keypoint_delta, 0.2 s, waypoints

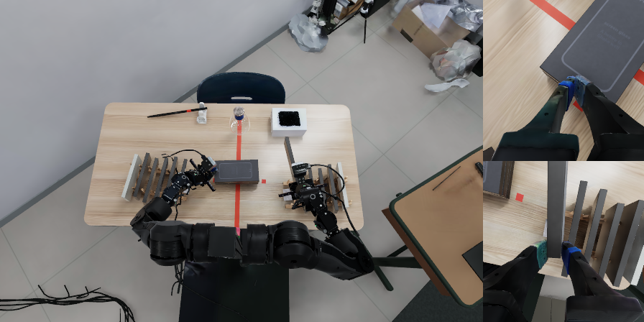R 200 1011 258, -1 90 44, 97 -10 21, 13. L -122 1143 358, 58 67 46, 61 0 -79, 0. Camera 1210, -1 94 33, 100 1 0

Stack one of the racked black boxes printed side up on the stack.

R485513497518490521490488520 L500502500501500499501500499
